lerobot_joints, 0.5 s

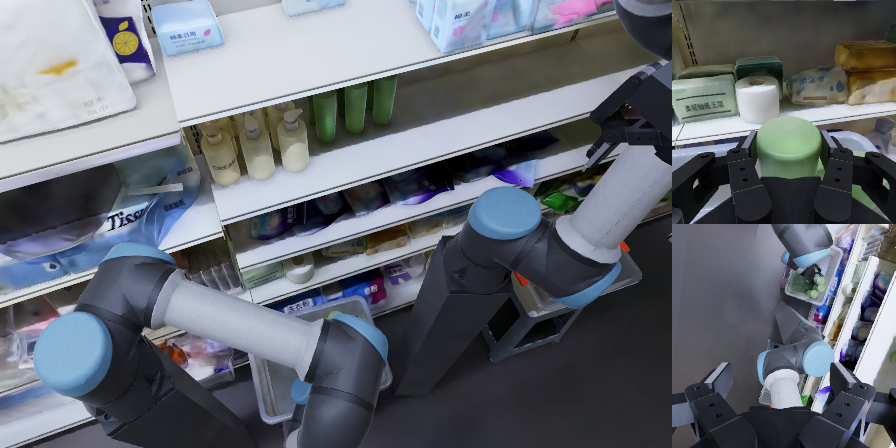R joints -132 -112 66 -40 -95 14, -196 -268 602, 10 -2 -99, 96 27 9, 85. L joints -235 10 92 -142 -29 -145, 106 -65 -434, 93 -20 -31, -21 -98 0, 51. Camera -327 66 939, 49 -17 -85, -34 -94 0
{"right_j1.pos": -131.7, "right_j2.pos": -111.6, "right_j3.pos": 65.6, "right_j4.pos": -40.0, "right_j5.pos": -94.6, "right_j6.pos": 14.4, "right_grip.pos": 100, "left_j1.pos": -235.3, "left_j2.pos": 10.4, "left_j3.pos": 92.3, "left_j4.pos": -141.8, "left_j5.pos": -29.3, "left_j6.pos": -144.5, "left_grip.pos": 61}

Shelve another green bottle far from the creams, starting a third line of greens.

{"right_j1.pos": -131.7, "right_j2.pos": -111.6, "right_j3.pos": 65.6, "right_j4.pos": -40.0, "right_j5.pos": -94.6, "right_j6.pos": 14.4, "right_grip.pos": 100, "left_j1.pos": -237.1, "left_j2.pos": 8.7, "left_j3.pos": 100.7, "left_j4.pos": -156.3, "left_j5.pos": -25.0, "left_j6.pos": -135.6, "left_grip.pos": 14}
